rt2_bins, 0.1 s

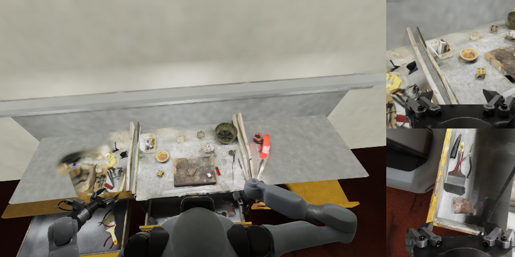R 260 -275 19, 1 8 -100, 97 22 3, 90. L 293 459 258, 75 -28 -60, -36 -93 -1, 90. Camera -89 4 1258, 63 0 -78, -3 -100 -2

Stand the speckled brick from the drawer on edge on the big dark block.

0 127 132 109 123 127 137 0 128 128 128 128 128 128 0
